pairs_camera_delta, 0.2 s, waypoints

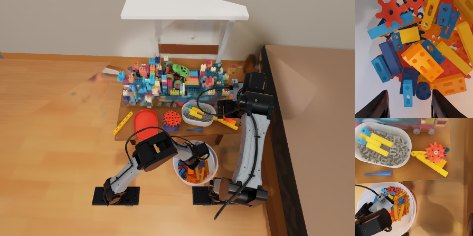R 218 -30 740, -1 3 100, 100 -2 1, 98. L 70 251 1067, 7 36 93, 76 58 -28, 38. Camera 1233, 0 -50 -86

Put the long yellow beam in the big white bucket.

R: position x=+0 y=+0 z=+0 rotation rx=+0.1 ry=+0.0 rz=+0.0 | L: position x=-27 y=-53 z=-47 rotation rx=+1.0 ry=+1.7 rz=-1.9
